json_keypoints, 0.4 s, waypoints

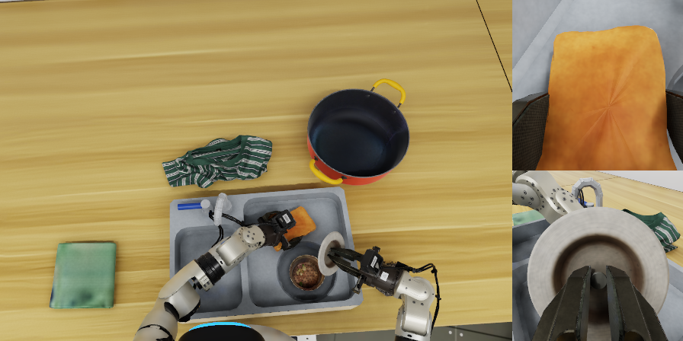R 211 -203 215, 52 83 -21, 85 -53 -1, 10. L 314 -133 73, 34 -68 -66, -89 -45 1, 65. Camera 30 -37 1081, 40 -1 -92, -5 -100 -1
{"right": {"points": [149.2, -302.1, 240.4, 198.4, -194.5, 215.1, 224.2, -210.7, 214.7]}, "left": {"points": [273.7, -51.9, 152.0, 276.1, -152.1, 73.7, 351.6, -114.0, 72.9]}}

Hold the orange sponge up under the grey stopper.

{"right": {"points": [149.1, -302.2, 240.6, 202.7, -197.5, 214.8, 219.7, -208.1, 214.5]}, "left": {"points": [242.5, -4.9, 228.9, 261.0, -111.0, 171.5, 301.0, -92.4, 167.0]}}
